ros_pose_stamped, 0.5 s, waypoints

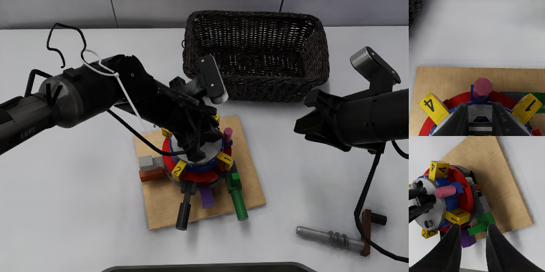R 282 -150 208, 34 52 -79, -19 -78 -59, 19. L 318 -14 143, 14 -60 -79, -97 -23 0, 15. Camera -9 9 698, 50 -1 -87, -1 -100 1
right_pose: {position: {x: 0.2818, y: -0.1497, z: 0.2077}, orientation: {x: -0.934, y: 0.142, z: -0.135, w: 0.298}}
right_gripper: {position: 0.0194}
left_pose: {position: {x: 0.3179, y: -0.0138, z: 0.1433}, orientation: {x: 0.743, y: -0.585, z: 0.256, w: 0.202}}
left_gripper: {position: 0.0145}

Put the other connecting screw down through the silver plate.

right_pose: {position: {x: 0.2818, y: -0.1496, z: 0.2075}, orientation: {x: -0.933, y: 0.142, z: -0.132, w: 0.302}}
right_gripper: {position: 0.0204}
left_pose: {position: {x: 0.3179, y: -0.0144, z: 0.1382}, orientation: {x: 0.744, y: -0.587, z: 0.249, w: 0.198}}
left_gripper: {position: 0.0000}
